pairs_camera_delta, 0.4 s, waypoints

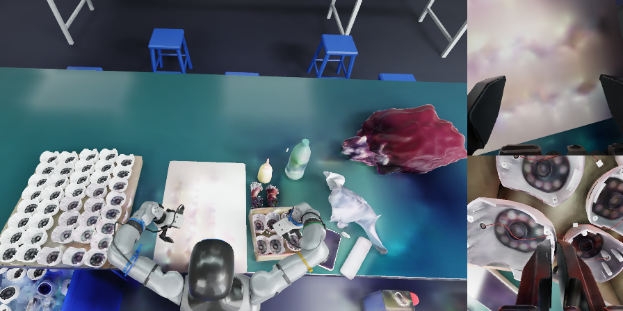R 229 307 1130, -10 63 77, -43 -72 54, 5. L -226 299 1104, 42 64 64, -25 76 -60, 81. Camera 1180, 2 -57 -82

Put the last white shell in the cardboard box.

R: position x=+0 y=+16 z=+22 rotation rx=+0.4 ry=+0.3 rz=+0.0 grip=-5 | L: position x=+0 y=+0 z=+0 grip=+1
